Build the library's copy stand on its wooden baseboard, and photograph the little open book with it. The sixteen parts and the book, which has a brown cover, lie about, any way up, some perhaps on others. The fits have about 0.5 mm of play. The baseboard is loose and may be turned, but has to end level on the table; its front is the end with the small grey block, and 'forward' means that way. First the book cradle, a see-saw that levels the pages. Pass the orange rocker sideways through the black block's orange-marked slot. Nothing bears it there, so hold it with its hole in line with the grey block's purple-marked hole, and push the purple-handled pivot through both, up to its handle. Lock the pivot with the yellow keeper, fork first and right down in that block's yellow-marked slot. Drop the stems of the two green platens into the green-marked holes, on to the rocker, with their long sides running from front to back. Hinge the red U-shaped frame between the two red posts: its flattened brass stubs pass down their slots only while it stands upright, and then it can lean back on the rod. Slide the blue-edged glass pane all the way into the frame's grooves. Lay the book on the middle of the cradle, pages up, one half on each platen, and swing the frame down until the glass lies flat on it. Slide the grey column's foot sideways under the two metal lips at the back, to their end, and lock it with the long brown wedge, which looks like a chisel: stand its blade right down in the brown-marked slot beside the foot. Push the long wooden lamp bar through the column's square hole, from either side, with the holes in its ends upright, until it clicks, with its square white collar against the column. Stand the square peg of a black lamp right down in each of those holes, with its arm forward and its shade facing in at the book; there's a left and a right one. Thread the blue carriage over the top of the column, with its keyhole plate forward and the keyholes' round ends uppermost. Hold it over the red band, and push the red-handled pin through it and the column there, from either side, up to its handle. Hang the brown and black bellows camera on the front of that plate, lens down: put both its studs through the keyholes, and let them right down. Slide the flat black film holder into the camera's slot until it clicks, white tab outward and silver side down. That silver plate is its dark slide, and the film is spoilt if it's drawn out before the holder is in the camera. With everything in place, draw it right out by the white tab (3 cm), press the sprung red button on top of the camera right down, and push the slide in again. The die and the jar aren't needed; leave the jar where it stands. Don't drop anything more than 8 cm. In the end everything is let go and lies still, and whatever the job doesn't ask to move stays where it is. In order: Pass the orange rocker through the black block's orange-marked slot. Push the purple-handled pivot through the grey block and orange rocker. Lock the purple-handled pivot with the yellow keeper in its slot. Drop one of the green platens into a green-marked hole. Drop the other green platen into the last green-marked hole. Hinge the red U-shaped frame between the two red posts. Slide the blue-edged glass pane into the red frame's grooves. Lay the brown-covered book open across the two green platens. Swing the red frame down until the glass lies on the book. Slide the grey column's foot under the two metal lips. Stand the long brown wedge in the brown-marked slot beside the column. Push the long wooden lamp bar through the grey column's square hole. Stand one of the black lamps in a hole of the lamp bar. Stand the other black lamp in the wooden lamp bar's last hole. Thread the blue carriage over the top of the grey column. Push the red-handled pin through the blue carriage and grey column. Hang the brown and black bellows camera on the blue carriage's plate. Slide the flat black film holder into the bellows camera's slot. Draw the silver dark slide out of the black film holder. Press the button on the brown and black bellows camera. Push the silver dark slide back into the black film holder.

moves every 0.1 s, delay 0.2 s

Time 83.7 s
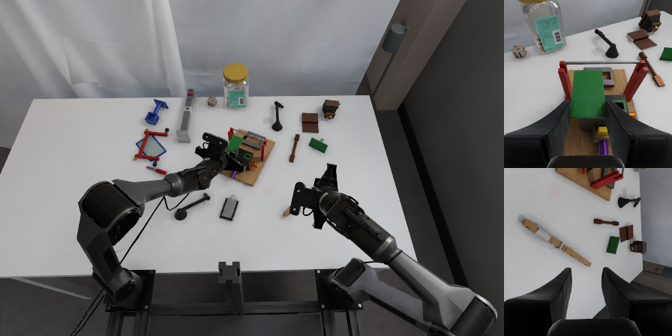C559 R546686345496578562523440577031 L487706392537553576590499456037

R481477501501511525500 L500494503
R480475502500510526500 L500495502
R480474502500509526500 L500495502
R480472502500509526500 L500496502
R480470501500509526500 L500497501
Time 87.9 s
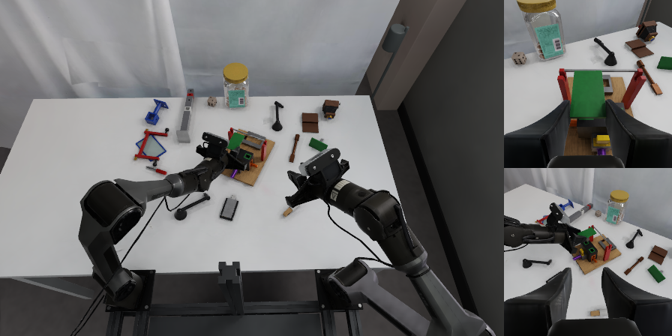C559 R528653343451555568582502557031 L489704393539549578590498456037

L497513497497500502490
L497513497497500502490
L498511497
L499508498
L499504499
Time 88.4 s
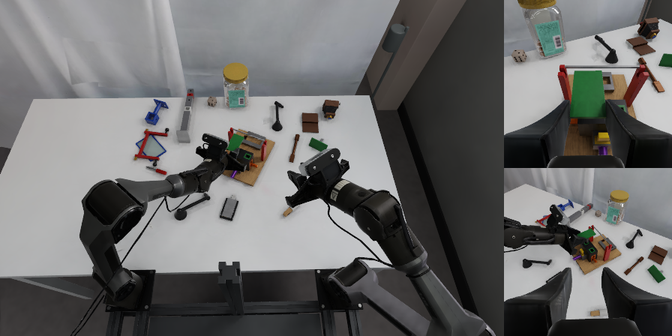C559 R528653343451555568582502557031 L488706393538550578590498457037

hold
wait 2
L501502499
L501503498500500501490
L502505499
L502507500
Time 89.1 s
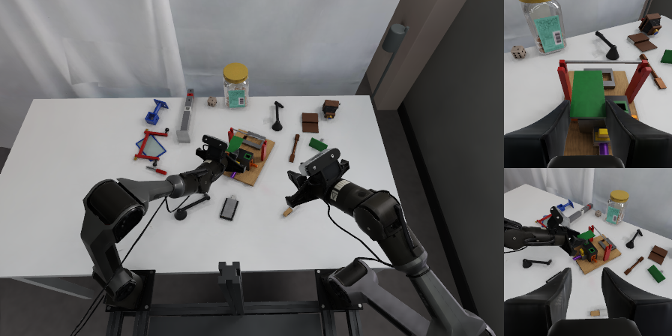C559 R528653343451555568582502557031 L488708392538551577590498457037

L502509499
L502509499
L502507499502501500490
L502507499
L502507499
